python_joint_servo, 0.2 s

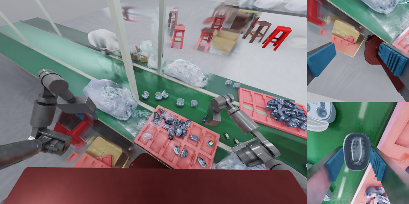R joints 136 -80 55 51 28 -86 -55, 419 -398 73, 5 -2 -100, -97 25 -6, 40. L joints -117 -76 112 -114 -31 133 -37, 342 389 266, -3 0 -100, 2 -100 0, 74. Torso joints 249. Base. Camera 59 1 814, 59 1 -81, 1 -100 -1
right.servo_j([2.367, -1.402, 0.956, 0.893, 0.492, -1.499, -0.966])
right.gripper.move(0.040)
left.servo_j([-2.049, -1.331, 1.950, -1.993, -0.541, 2.329, -0.643])
left.gripper.move(0.074)
torso.move(0.249)
base.move(0.000, 0.000, 0.000)

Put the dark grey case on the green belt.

right.servo_j([2.393, -1.428, 1.003, 0.712, 0.463, -1.359, -0.949])
right.gripper.move(0.035)
